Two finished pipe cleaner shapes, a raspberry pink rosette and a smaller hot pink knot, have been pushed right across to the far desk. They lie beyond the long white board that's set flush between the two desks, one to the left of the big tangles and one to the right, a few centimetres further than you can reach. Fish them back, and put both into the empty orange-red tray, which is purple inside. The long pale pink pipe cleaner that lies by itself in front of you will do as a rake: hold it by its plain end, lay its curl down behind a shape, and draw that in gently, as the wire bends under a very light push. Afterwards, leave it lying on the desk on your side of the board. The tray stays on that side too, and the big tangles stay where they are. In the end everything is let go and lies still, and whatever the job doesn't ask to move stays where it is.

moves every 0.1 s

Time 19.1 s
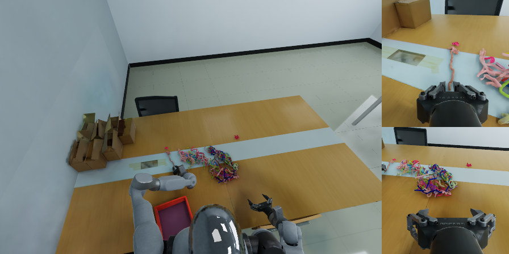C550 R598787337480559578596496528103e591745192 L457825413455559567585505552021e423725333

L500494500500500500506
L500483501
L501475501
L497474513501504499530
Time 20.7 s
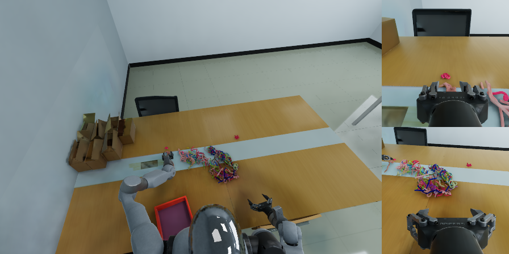C550 R598787337480559578596496528103e591745192 L442820449486545588599498517053e411724327

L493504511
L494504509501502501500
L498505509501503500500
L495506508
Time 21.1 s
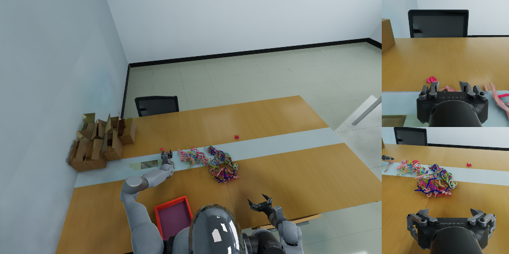C550 R598787337480559578596496528103e591745192 L440821453489544589599498513053e412726327

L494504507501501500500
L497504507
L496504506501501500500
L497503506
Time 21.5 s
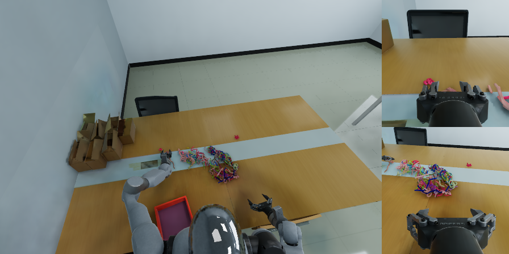C550 R598787337480559578596496528103e591745192 L438823455490543590599498511053e413728327

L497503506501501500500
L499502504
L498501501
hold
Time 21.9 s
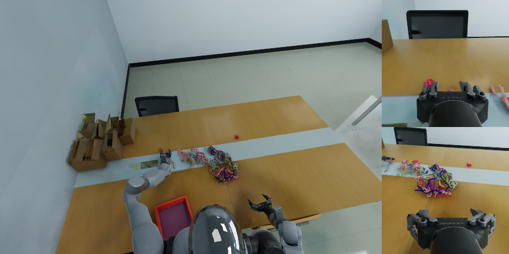C550 R598787337480559578596496528103e591745192 L437823457491542590599499511053e414728327

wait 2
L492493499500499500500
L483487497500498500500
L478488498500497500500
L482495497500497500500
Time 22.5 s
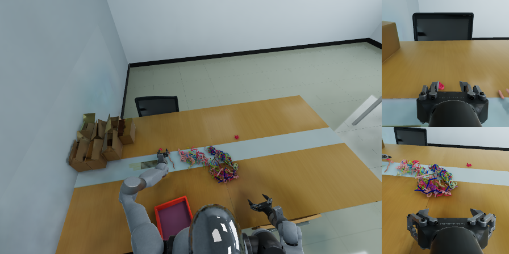C550 R598787337480559578596496528103e591745192 L431820456488542590599499514053e410726326

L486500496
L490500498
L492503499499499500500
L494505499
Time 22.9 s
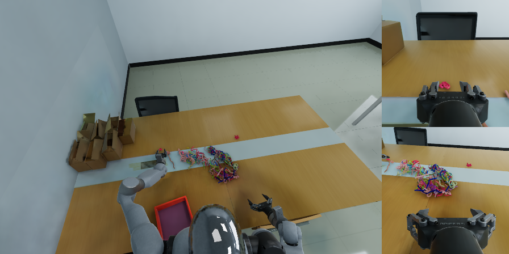C550 R598787337480559578596496528103e591745192 L427820455487542590599499515053e409726325

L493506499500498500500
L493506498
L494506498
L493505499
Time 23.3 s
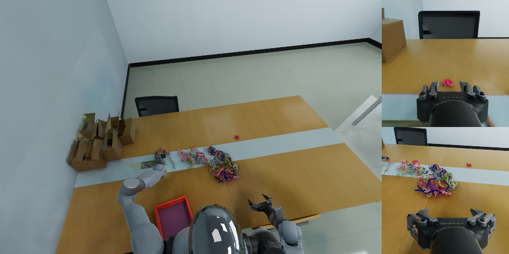C550 R598787337480559578596496528103e591745192 L425823454486542590599499516053e409727324

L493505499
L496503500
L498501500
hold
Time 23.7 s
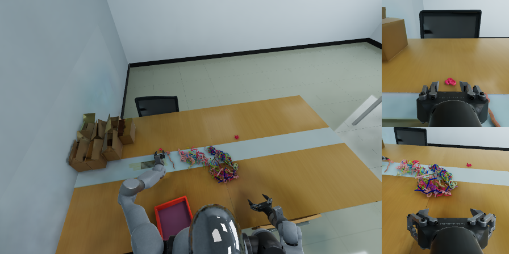C550 R598787337480559578596496528103e591745192 L423824454486542590599499517053e409728324

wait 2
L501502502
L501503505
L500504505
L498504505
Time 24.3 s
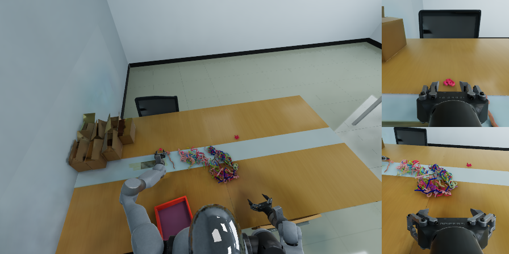C550 R598787337480559578596496528103e591745192 L424824456486542590599498516053e411729325

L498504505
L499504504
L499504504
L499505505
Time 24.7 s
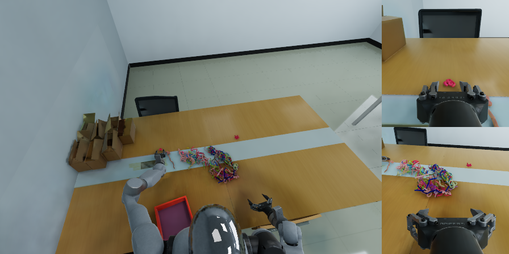C550 R598787337480559578596496528103e591745192 L424826458486542590599498516053e413730326

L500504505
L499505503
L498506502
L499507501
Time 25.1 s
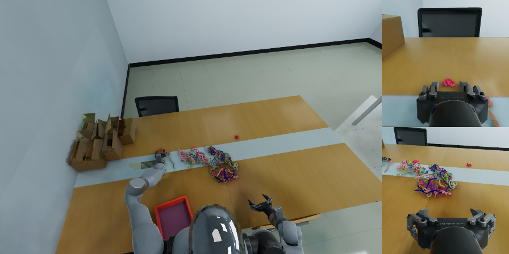C550 R598787337480559578596496528103e591745192 L424827459486542590599498516053e416732326

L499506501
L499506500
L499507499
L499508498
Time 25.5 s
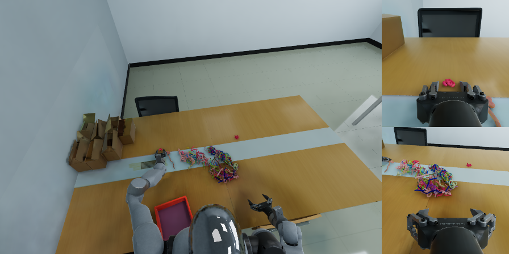C550 R598787337480559578596496528103e591745192 L424828460486541590599498517053e417733327

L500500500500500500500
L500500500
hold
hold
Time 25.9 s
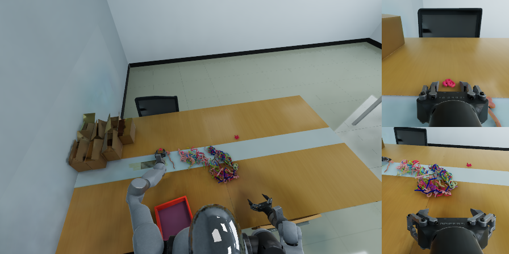C550 R598787337480559578596496528103e591745192 L424828460486541590599498517053e418734327

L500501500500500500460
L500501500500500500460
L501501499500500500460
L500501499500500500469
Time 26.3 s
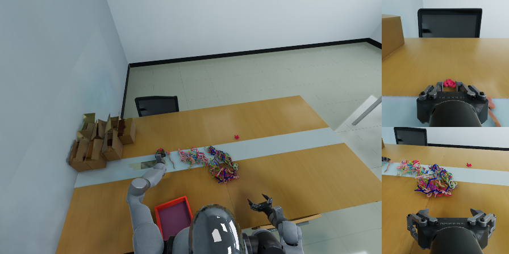C550 R598787337480559578596496528103e591745192 L424828460486541590599498516031e417733327

L500501499500500500469
L500501499500500500469
L500493498
L500486497
L502472492
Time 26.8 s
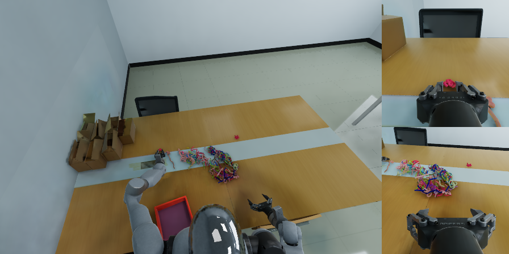C550 R598787337480559578596496528103e591745192 L423825458485541590598499517031e414731326

L506462487
L508474491
L511491497
L505498500
